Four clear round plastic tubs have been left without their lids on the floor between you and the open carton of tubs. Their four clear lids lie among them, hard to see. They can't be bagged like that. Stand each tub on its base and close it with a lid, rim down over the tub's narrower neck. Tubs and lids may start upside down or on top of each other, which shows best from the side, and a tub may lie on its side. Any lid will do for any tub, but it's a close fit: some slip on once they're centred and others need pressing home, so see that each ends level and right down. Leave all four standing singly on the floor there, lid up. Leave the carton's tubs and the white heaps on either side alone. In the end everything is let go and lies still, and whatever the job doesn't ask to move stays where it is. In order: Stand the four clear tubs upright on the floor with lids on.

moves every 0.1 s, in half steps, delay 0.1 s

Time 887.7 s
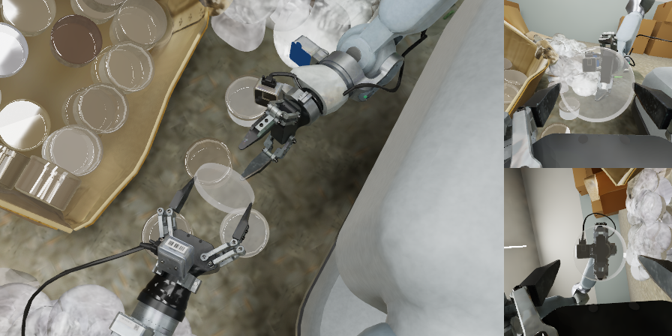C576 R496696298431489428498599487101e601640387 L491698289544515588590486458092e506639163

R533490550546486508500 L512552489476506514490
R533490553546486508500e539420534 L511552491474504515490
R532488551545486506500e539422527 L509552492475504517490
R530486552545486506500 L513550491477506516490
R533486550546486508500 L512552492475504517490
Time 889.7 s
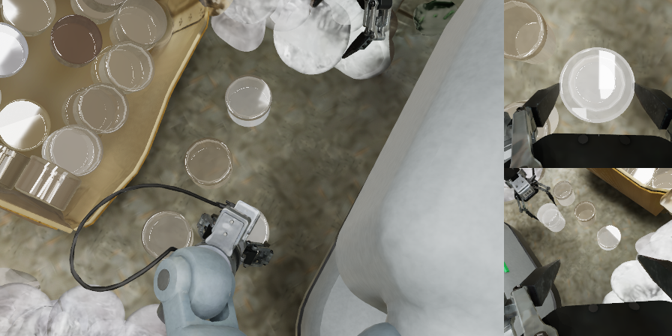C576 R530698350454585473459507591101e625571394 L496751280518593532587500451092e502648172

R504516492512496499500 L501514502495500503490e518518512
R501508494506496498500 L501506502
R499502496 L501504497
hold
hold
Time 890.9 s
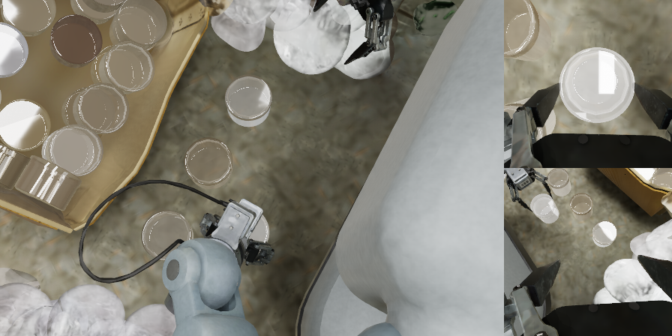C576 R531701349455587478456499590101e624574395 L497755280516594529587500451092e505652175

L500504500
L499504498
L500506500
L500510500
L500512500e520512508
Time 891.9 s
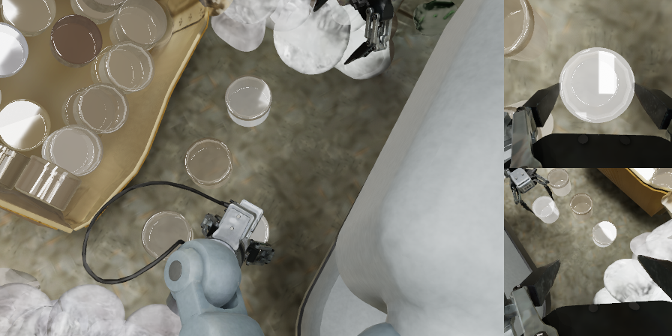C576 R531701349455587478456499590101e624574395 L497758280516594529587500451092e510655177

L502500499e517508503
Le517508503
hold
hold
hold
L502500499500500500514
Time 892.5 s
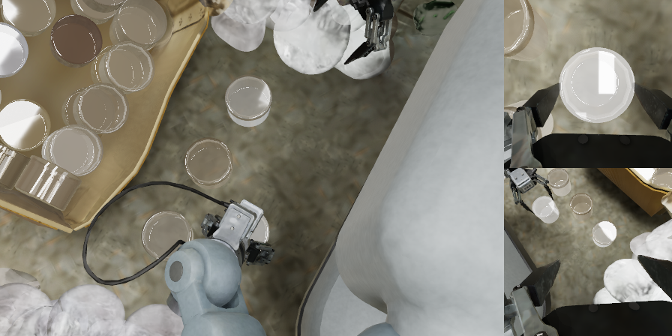C576 R531701349455587478456499590101e624574395 L497758280516594529587500451092e512655177

L502500499500500500510
L500484500499500498508
L498466501
L493452504e509496492
L494448506e514496493
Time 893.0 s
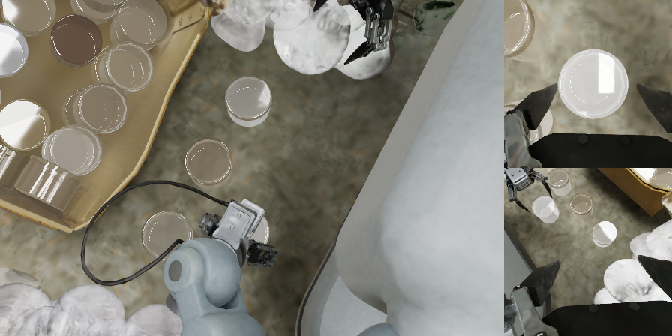C576 R531701349455587478456499590101e624574395 L497754279517595528587499451100e512655176

L502424513
L501402519
L497406521
L496420522e508506504
L496446515e518512509
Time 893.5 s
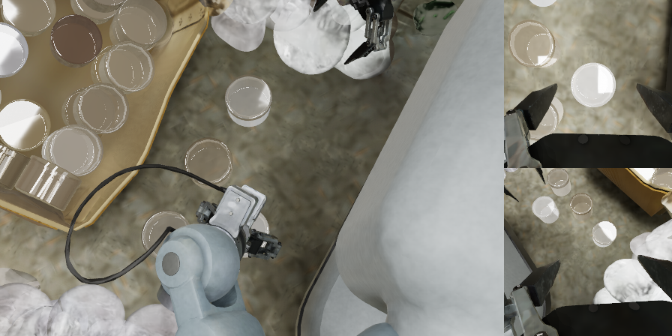C576 R531701349455587478456499590101e624574395 L498735282517595527587499451100e511653174

L500464514
L498484504
L498492504
L497496502
L497498502
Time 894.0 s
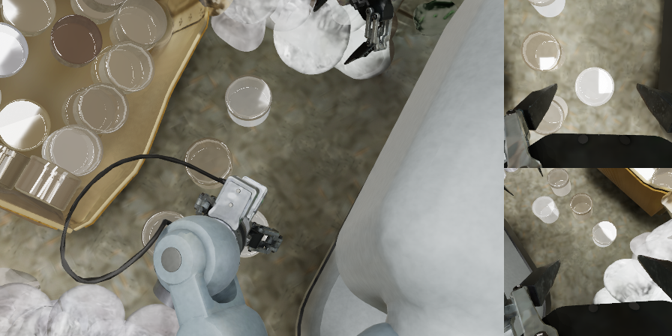C576 R531701349455587478456499590101e624574395 L498729283517594528587499451100e513654175

hold
hold
hold
hold
hold
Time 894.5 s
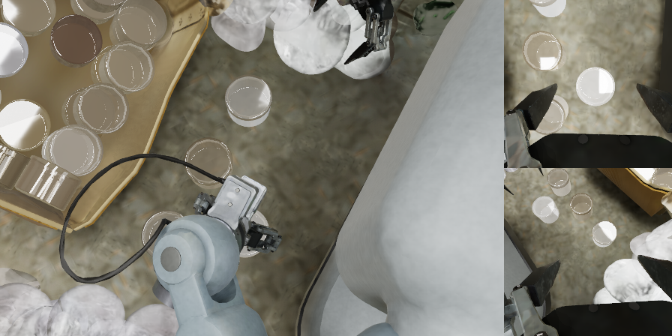C576 R531701349455587478456499590101e624574395 L498729284516594528587499451100e513654175

hold
hold
hold
hold
hold
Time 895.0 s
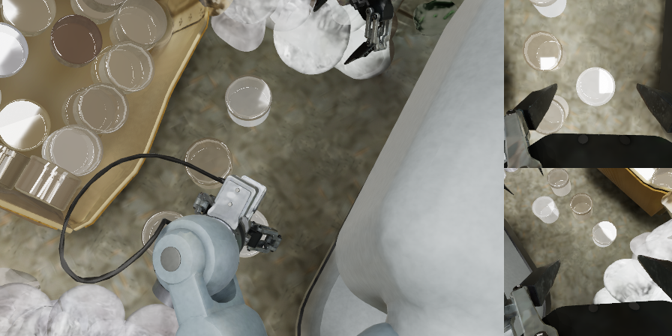C576 R531701349455587478456499590101e624574395 L498729284516594528587499451100e513654175

done
